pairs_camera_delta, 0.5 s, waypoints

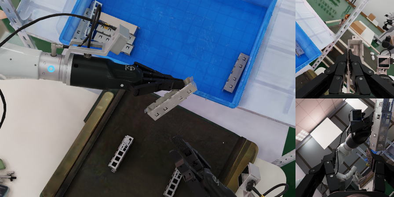R 60 103 782, -62 -76 -19, 17 -37 91, 57. L 70 -32 815, 98 13 13, 4 56 -83, 2. Camera 1285, 0 -39 -92

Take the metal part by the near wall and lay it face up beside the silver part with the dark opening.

R: position x=+0 y=+0 z=+0 rotation rx=+0.0 ry=-0.1 rz=+0.0 grip=+1 | L: position x=-17 y=+26 z=-25 rotation rx=-6.9 ry=+8.0 rz=-0.5 grip=-2
